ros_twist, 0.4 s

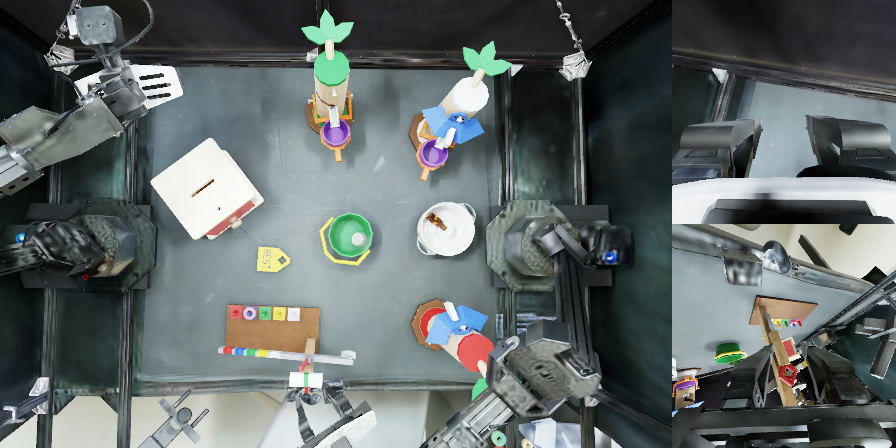R -277 20 141, 43 47 -77, -41 86 30, 39. L 296 306 204, 63 12 -77, 18 -98 -1, 34. Camera 2 -3 852, 6 -3 -100, 0 -100 3

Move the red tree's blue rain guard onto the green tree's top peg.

right_twist: {linear: {x: -0.026, y: -0.003, z: 0.042}, angular: {x: 0.01, y: 0.00, z: 0.00}}
right_gripper: {position: 0.041}
left_twist: {linear: {x: 0.000, y: 0.000, z: 0.000}, angular: {x: 0.00, y: 0.00, z: 0.00}}
left_gripper: {position: 0.034}
